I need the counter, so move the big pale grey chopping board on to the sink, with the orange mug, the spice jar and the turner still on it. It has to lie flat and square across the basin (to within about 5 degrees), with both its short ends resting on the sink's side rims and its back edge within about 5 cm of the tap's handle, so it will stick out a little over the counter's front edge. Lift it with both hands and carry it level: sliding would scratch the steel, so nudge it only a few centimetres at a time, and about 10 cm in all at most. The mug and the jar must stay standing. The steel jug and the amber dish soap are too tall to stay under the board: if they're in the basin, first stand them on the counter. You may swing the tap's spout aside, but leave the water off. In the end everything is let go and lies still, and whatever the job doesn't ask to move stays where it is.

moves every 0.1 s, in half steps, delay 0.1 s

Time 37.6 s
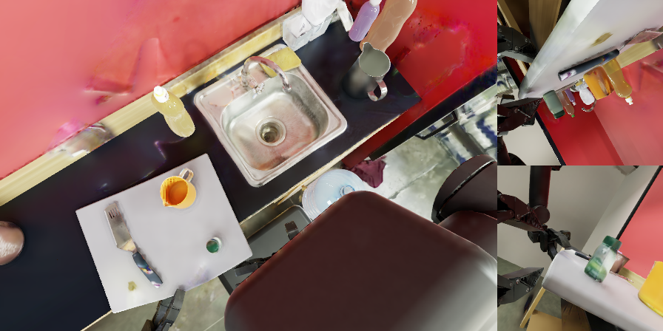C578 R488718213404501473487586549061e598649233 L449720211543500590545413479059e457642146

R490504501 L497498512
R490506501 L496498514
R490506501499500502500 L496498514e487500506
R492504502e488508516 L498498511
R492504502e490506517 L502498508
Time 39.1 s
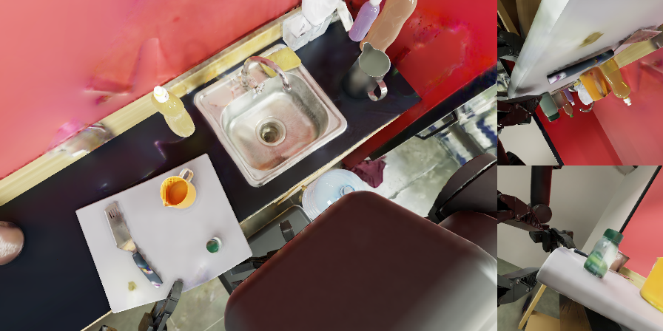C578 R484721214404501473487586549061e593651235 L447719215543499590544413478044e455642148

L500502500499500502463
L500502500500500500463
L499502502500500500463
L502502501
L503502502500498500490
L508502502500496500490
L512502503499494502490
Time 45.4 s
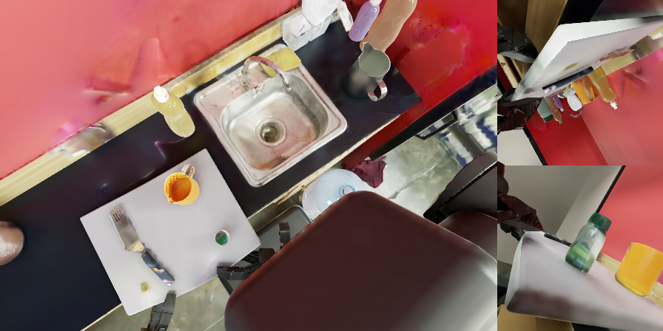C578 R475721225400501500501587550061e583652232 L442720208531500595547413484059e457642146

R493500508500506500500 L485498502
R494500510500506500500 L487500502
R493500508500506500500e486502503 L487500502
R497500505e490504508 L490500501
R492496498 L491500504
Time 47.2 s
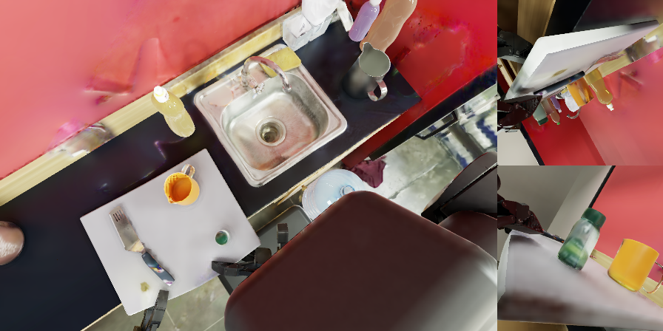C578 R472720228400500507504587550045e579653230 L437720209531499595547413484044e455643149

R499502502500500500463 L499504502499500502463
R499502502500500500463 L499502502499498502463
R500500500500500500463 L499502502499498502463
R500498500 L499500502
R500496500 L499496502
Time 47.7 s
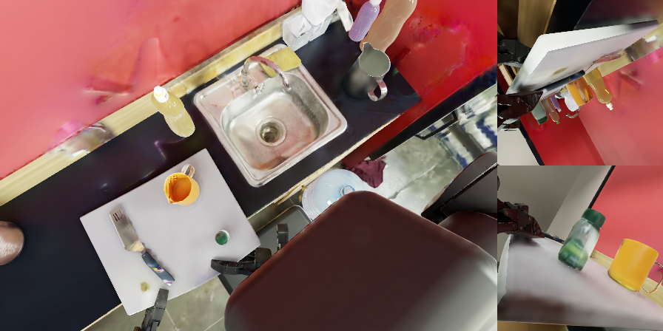C578 R472720228400500507504587550038e579653230 L437719209530499595547413485037e455642148

R500486500 L499488502
R500478500503500502490 L499480502
R500468500 L499470502503500502490
R498462499504500505490 L496464500505500503490
R496460500504498505490 L495460501507502504490
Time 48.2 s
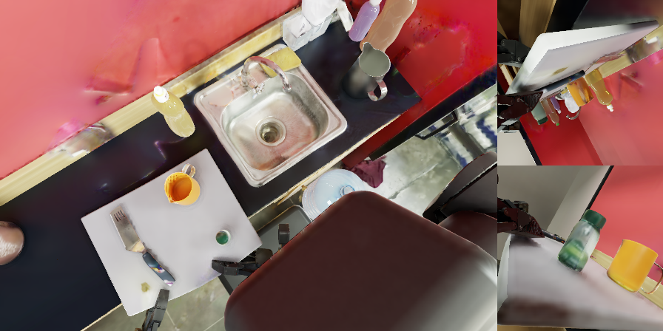C578 R473719228400502508506587549039e583653231 L438718209530502595546412487037e456639143

R493458500506498506490e519502523 L491460504510500503490
R493464503505498508490e508502521 L490466505510500503490
R492470505505498508490 L490470508508500502490
R491474506505500508490 L488474509507500504490
R491478504505500508490 L489478507507500504490
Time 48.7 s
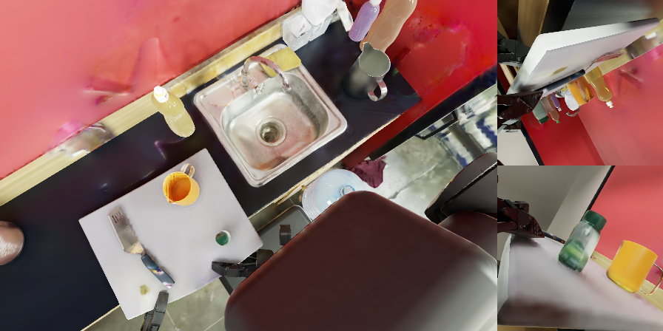C578 R473715227400502508506587550039e587652234 L439714208530501595546413486037e456636139

R492480505504500505490 L489480507507500504490
R492480505504500505490 L489482510508500502490
R492480505503500507490 L489482510508498502490
R493484503504498505490 L490486508505498503490
R495490501 L492492505
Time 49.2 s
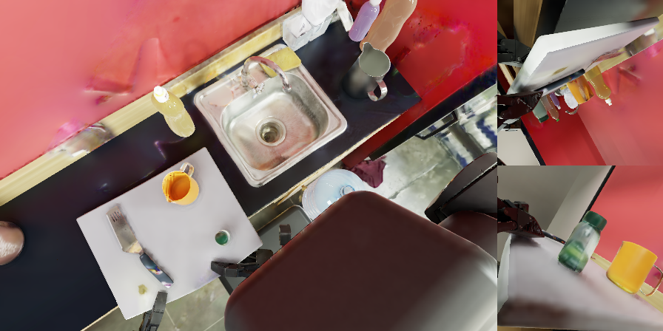C578 R473713228400501508505586551039e587652234 L438712209531499595547413484038e455635138

R498492499 L495496501
R499496497
R499496497
R506496501 L502498504
R510496506 L509498508
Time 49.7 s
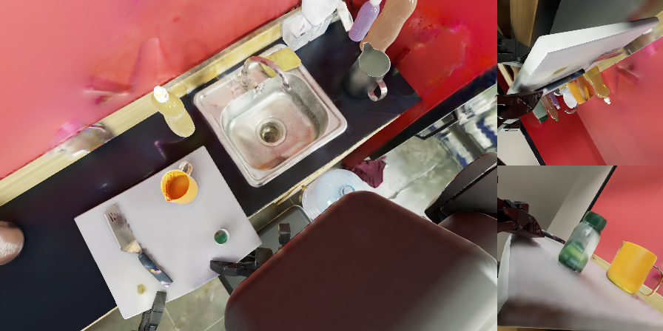C578 R473713229400500507504586552040e587652235 L438711209530499595547413484038e456635138

R518496513499496502490 L516500512500496500490
R521498515 L522500513
R522498518 L524500515
R515496514500496500490 L516500512500496500490
R518496513 L519500511
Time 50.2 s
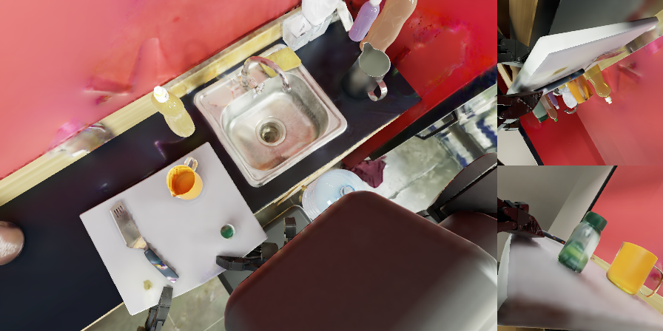C578 R477712232400500506503586551040e592652239 L442711212529498596548413484038e458634136

R520496517 L522500513
R522498518 L523500516499496502490
R525498517499496502490 L526502516
R525498517 L526502516
R519498514 L519502511
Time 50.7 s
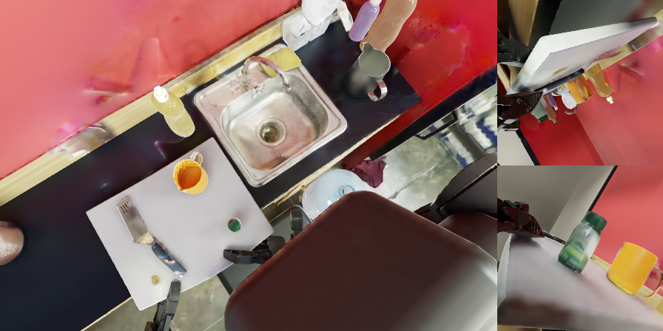C578 R482712236400500503502586551040e597651243 L448711216527499596548414485038e462634134

R518496516 L518500513500498500490
R522496518 L524502515
R525498520500498500490 L527502517
R525498520 L527502517500496500490
R525496520 L527502517
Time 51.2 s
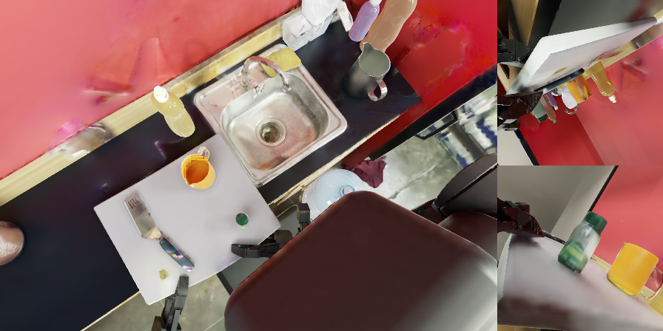C578 R487712240400500502501586551040e601649246 L453710219526498597548414486038e465634133

R524496522 L527502517
R520498517 L522502513
R520498517 L522502513
R524498519500500500490 L525502517
R526498523 L528502519
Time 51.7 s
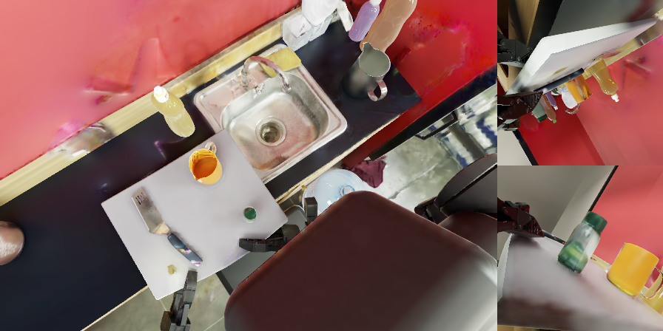C578 R493712243400500501501586551040e605648249 L459710223525498597548414486038e468634133

R526498523 L526502518
R525498520 L527502517
R527498521 L529502518
R520498517 L522502513
R520498517 L522502513
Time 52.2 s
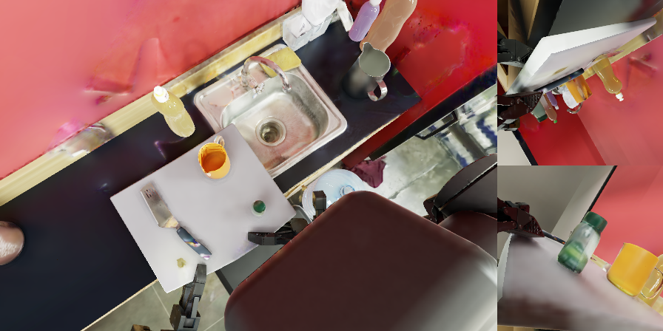C578 R498712248400500501501586551040e609646252 L465710227525498597548413486038e471635133

R524498519 L526502516
R529498522 L531502519
R527498521 L529502518
R527498521502498501490 L529502518
R526498523 L528502519
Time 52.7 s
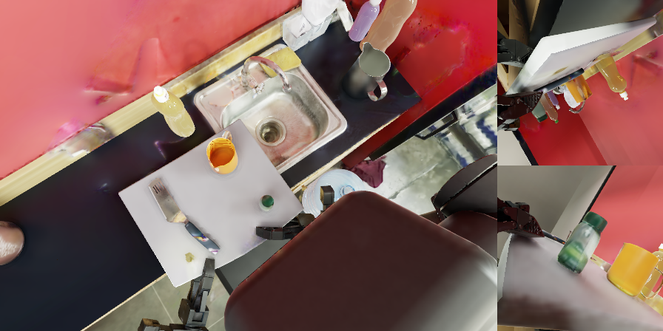C578 R504712251400500501501586551040e612644254 L470710231525498597548413486038e473636134

R521496520 L523500516
R521496520 L523500516
R524496522 L526500518
R526498523 L529502518499498502490
R526496523 L528500519
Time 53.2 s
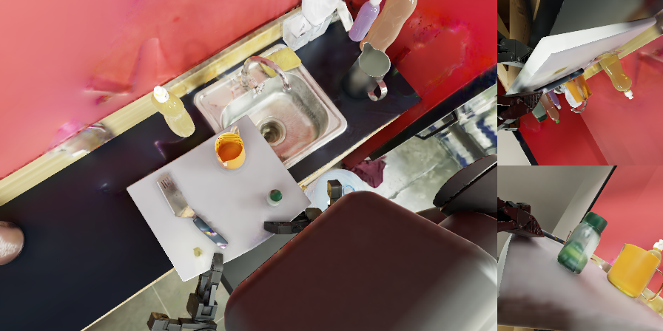C578 R510712255400500500500586552041e615642256 L476711234525498597548413486038e476636135

R526496523 L528500519
R526496523 L528502519
R521496520 L523502516
R520496521 L522500518
R521496522 L524500519
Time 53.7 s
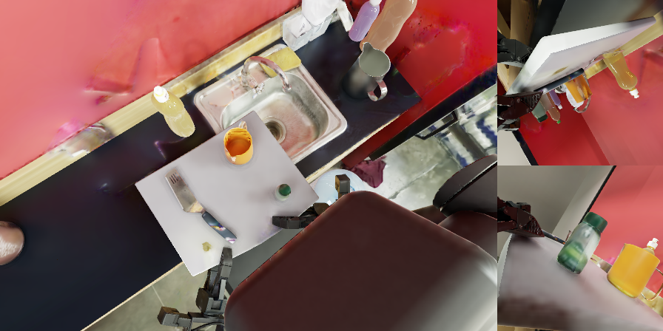C578 R515712258400500500500586552041e617639258 L482711238524498597548414487038e479637135

R525496524 L527500521
R527496526 L529500522
R527496526 L529502522
R527498526 L529502522
R520498521 L523502516
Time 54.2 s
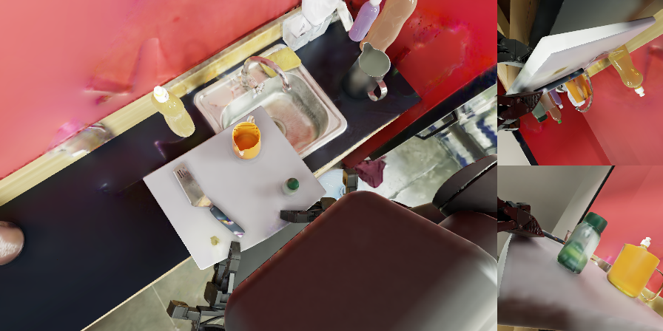C578 R521712263400500500500586552041e619637260 L487710242524498597549414486038e482638137

R521498520 L524502515
R524498522 L528502519
R529498525 L531502521
R528498527 L530502520
R528498524 L530502520
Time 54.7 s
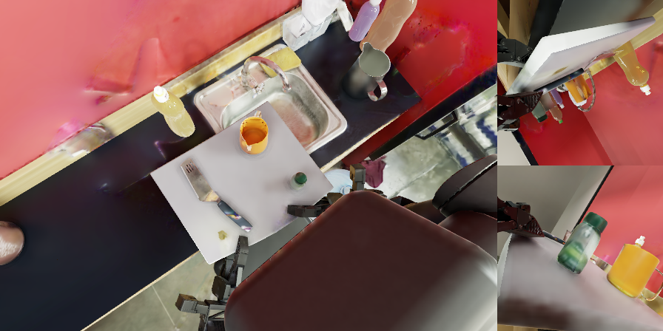C578 R526712266400500500500586552041e621636261 L493710245524498597549414486038e485639138

R528498524 L531502521
R523498521 L525502517
R523498521 L525502517
R526498523 L528502519e498508511
R529498525 L531502521e497510512
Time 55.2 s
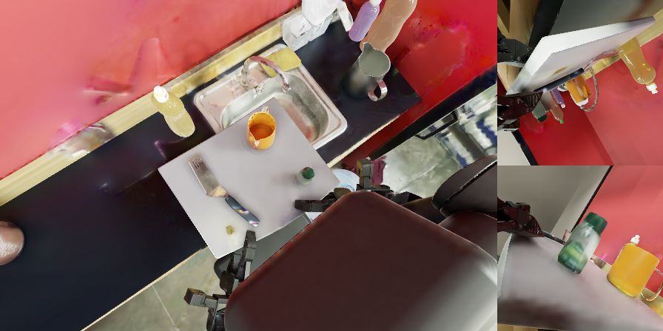C578 R532712270400500500500586552041e622634263 L498711249524498597549414487038e488641140

R528498524 L532502520
R528498524 L532500520
R529498525 L531500521
R524498522 L526500516
R524498522 L527500517
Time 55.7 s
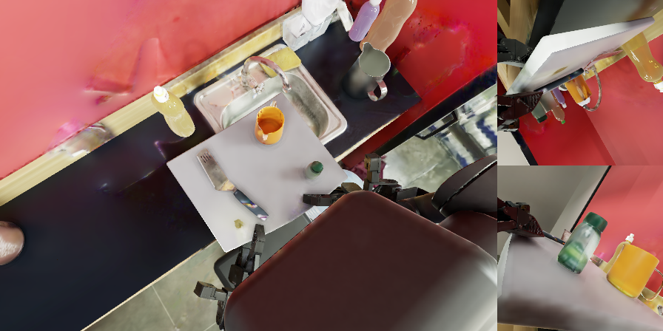C578 R538712274400500500500586552041e623633264 L504711253523498597549414487039e489642143

R528498524 L531500519e496510514
R531498526 L533500522e495512516
R529498525 L531500521
R529498525 L532500520
R531498526 L534500521
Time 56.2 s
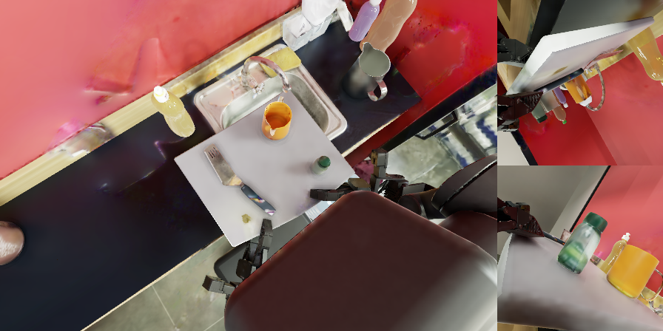C578 R543712277400500500500586552041e624632265 L509711257523499597549414487039e489644146

R524498522 L527500517
R524496522 L526498518e495510516
R527496526 L530498520e494512517
R530498528 L533498522
R530498528 L533500522
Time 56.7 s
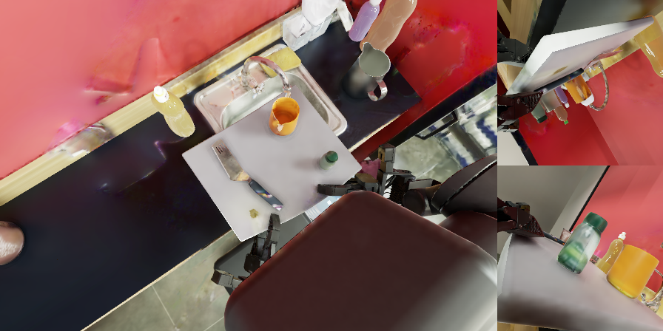C578 R549712281400500500500586551041e625631266 L515711260523499597548413487039e490646149

R530496528 L533498522
R530496528 L533498522
R521496522 L525496517e494510517
R521496522 L525498517e490512520
R524498526 L528498519
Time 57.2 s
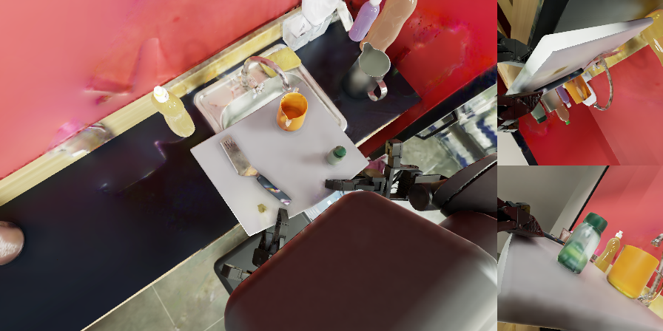C578 R554713284400500500500586552041e625631267 L520712264523499597548413488039e492647153

R529500529 L533500522
R529500529 L531500521
R527498528 L531500521
R519496523 L521498515e496510521
R517498522 L519498514e494510522
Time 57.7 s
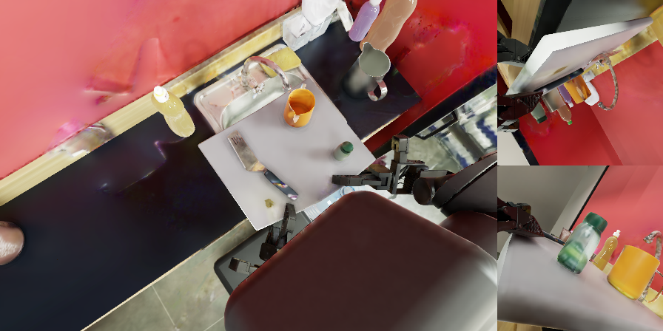C578 R560714288400500499500586552041e623632267 L526713268523499597548413488039e494649157

R519500523 L524500515
R520500524 L525502517
R518500525 L523500516
R516500524 L521500515
R515498521 L521498512e495508523
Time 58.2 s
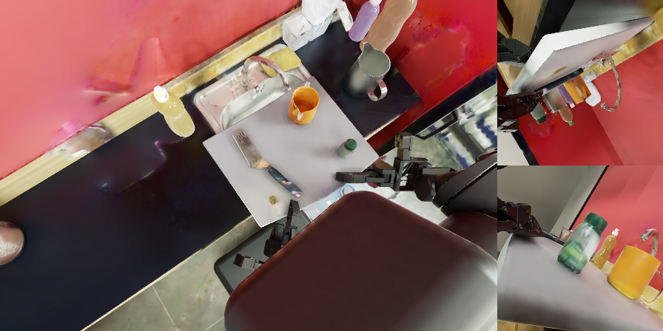C578 R563715290400500499500586552041e622634267 L529714270523499597548413488039e494650161

R514498520 L519500511e493508524
R515502518 L519500511
R513502517 L517502510
R513504517 L516502508
R513504517 L516502508
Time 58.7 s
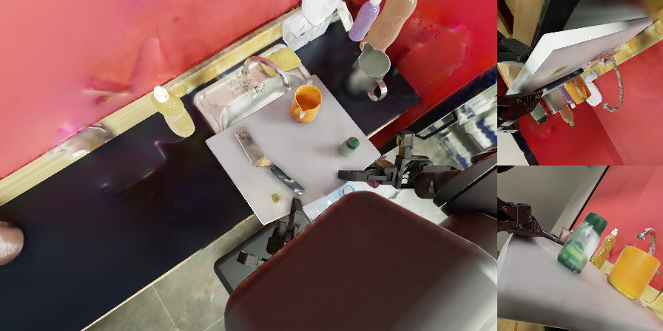C578 R565716292400500499499585552041e619636267 L531715271523499597549414487039e494652165

R510502515 L515502507
R510504515497504498490 L515502507e496506518
R511506513 L515506507e495506520
R512508514e487512490 L517506506500504500490
R512508512e487512490 L518506504
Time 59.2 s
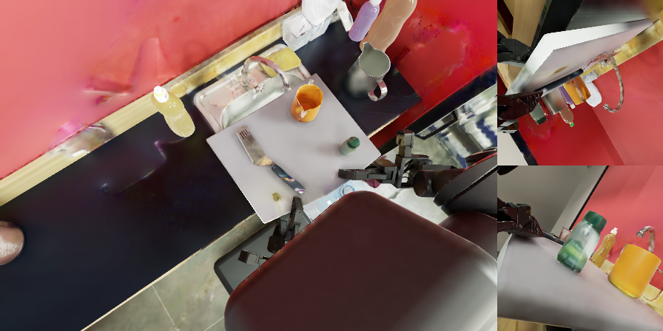C578 R565717293400500498499586552040e617637267 L531717272523498597549414487039e495653169

R511506516497506501490 L518506504498502499490
R511508513 L517508503
R507506511 L515504502
R507504511 L515504502e492504509
R507504511 L515504502498502499490e492504509
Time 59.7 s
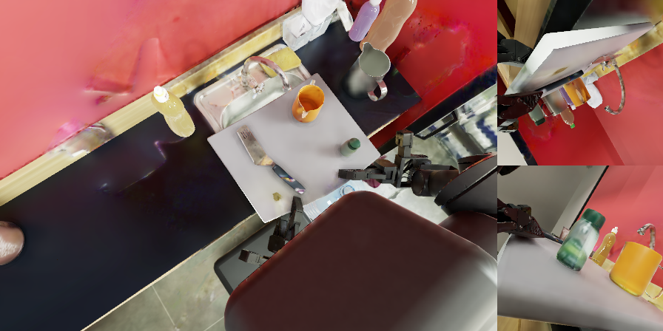C578 R566719293400499498499586551039e614640266 L531718273522499598548413488038e496653171

R507506511 L518504501
R508506510 L514504499
R508504510498504496490 L515504498
R506504509498504496490e509494501 L517504499
R508504510498504496490 L517504499
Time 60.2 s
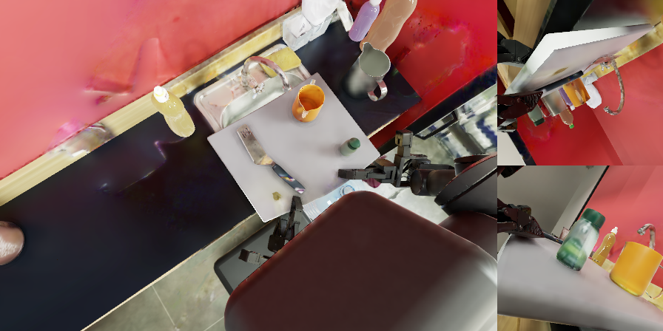C578 R566719293400499498498586551039e613641266 L531718273522498598548413488037e495653172

R508504510497506498490 L517504499
R506504509 L514504499
R505504508 L514504497
R504502505 L512502496
R504502505 L511502497
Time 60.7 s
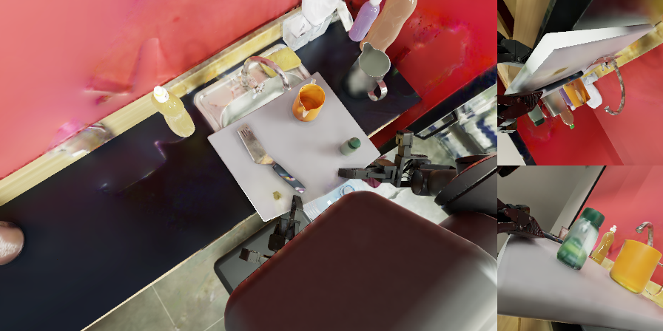C578 R566719294400499499499587550038e613641266 L532719274522499598549414488037e495653173

R502502504 L509502496
L508502495
L507502497
L507500497
R501500503500500500521 L505500496498502499521
R499500502500500500522 L504500498498502499521
R498502499500500500520 L502500497500500500519
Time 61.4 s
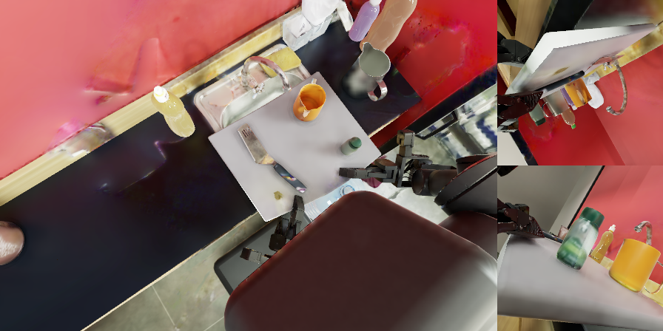C578 R567720295400500501500587550044e613641266 L533719273524499597548413488043e495653173

R498500492500498500508 L492502502500496500508
R497500493 L491502504
R499498495 L493500503
R500500496 L495500501
R500500496
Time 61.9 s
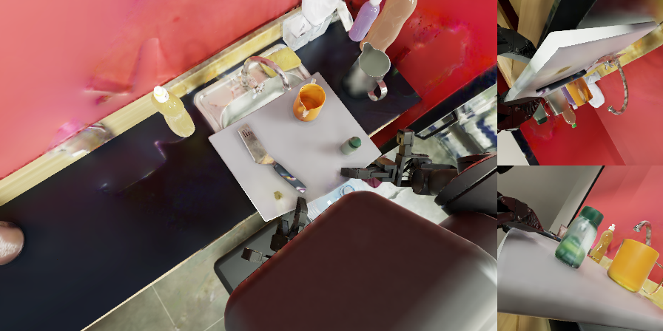C578 R567719295400500501501586551058e614640266 L534719273523499597548413488056e495653172

R504500493 L497500493499502502500
R508500491500502500500 L497500486
R513500487500504500500 L500500477500506500500
R515500483500506500500 L502500471501508498500
R514500481500506500500 L501500468500508500500
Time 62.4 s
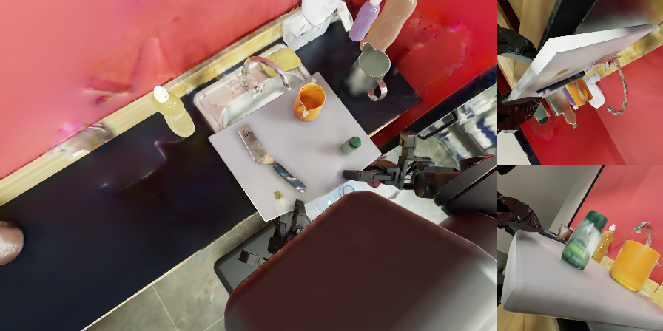C578 R569720293400501502502586551058e615640265 L532719270525500597548413487056e492653170

R514500481499506502500 L501502468500506500500
R516500482499508502500 L502500466500506500500
R518502483500508500500 L501500468498508499500e471500482
R518500483500506500500 L501502468498508499500e470500484
R509500489 L500500481
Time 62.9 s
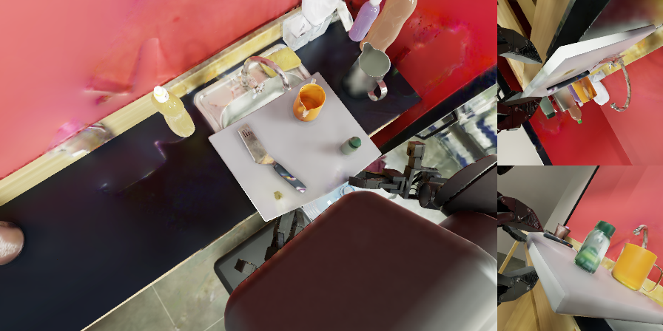C578 R573719288400500507503587550058e616640260 L532719263530500595547413485056e487653164

R508500491501504498500 L500498484502504501500
R511500490501506498500 L500496481503504499500
R514500488 L499498478500506500500
R511500490500504500500 L501500479
R510500492500506500500 L501500479500504500500
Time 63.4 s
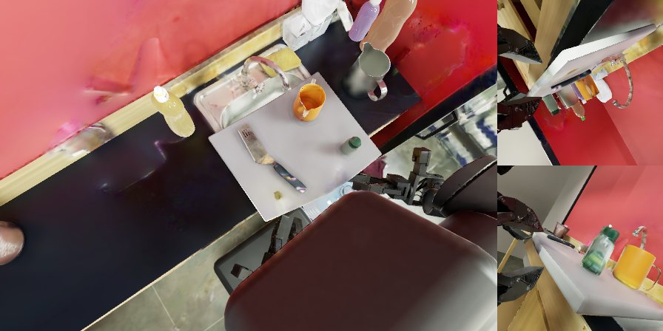C578 R575720285401500510506586550058e617640258 L530719258533500594547413483056e484652162

R510500492 L504498482
R507500492 L504498486500504500500
R505500496502504501500 L503498488
R508500495 L501500487501504498500
R506500494 L503500488
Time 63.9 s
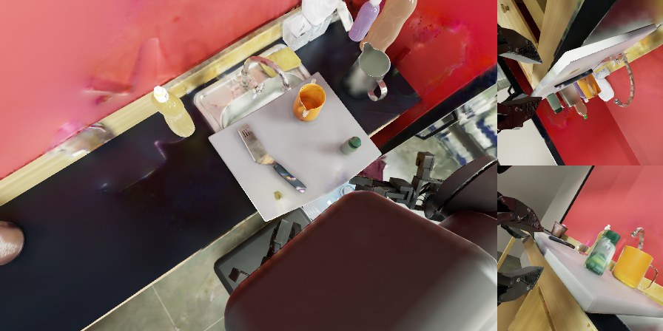C578 R577719283401500513506586550058e617640256 L530719255535500594547413482056e482652160

R507500497500504500500 L503502488500504500500
R507500497 L501502487
R506500494 L503500488
R505500496 L505498489
R505500496501504498500 L506498487500504500500
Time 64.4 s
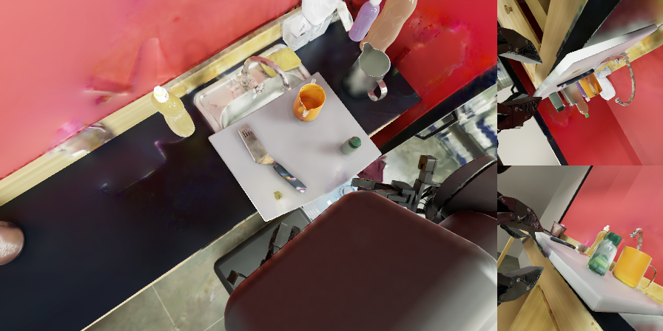C578 R578719281401500514507587550058e616641254 L530719252537500593546413481056e480651159

R505500496 L503498488e486500496
R506500494 L502500489
R507500497500502500500 L501498491500504500500
R505500499 L501498491
R504500498 L500500493
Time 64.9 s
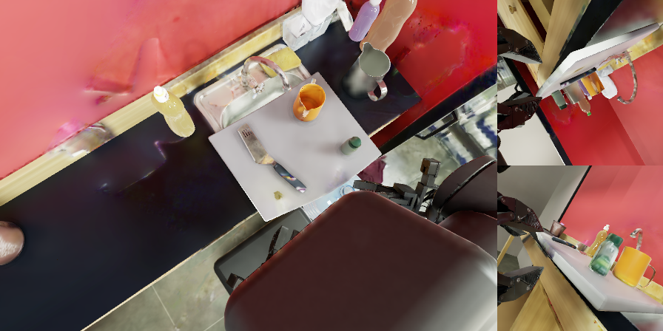C578 R580720280401500516508586550058e617641253 L530719250539500592546413481056e479651158

Re498502487 L504500498
L504500498
R507500511503508499500 L504498498
R504500505 L504500498
L504500498
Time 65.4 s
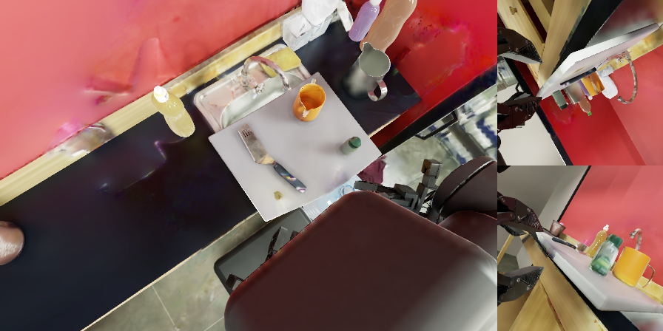C578 R580720280401500517509586550058e616641251 L530719249539500592546413480056e478651157

hold
hold
hold
hold
hold
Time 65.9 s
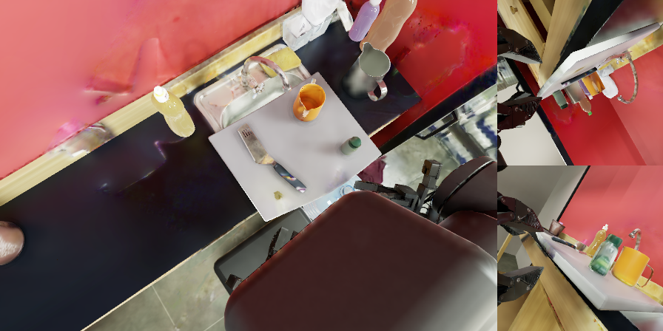C578 R580720279402500517509586550058e617641251 L530719249539500592546413480056e478651157

hold
hold
hold
hold
hold
